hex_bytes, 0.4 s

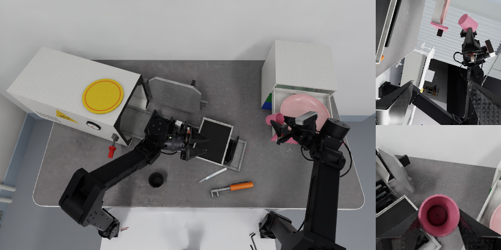R 316 715 352, -51 42 75, 85 18 49, 43. L 62 765 275, 99 11 -5, 11 -95 28, 68. Camera 982, 0 91 42, 100 0 0

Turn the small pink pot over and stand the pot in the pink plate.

7F6A647C976D63E7A99647A173472493F84C97236A
